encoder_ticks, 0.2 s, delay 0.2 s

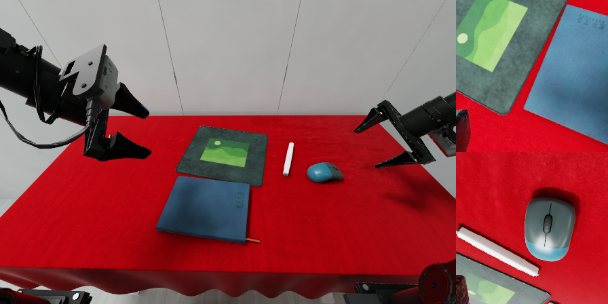R joints -32 102 -66 32 68 30, 317 -375 133, 19 45 -87, -95 -13 -27, 99. L joints -4 73 -54 -40 61 92, 262 151 237, 30 -59 -75, -95 -25 -19, 99. Camera -16 -12 449, 71 0 -70, -1 -100 -1
1687,3207,1302,2414,2824,2384,99,2005,2882,1437,1594,2738,3094,99

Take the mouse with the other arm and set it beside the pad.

done
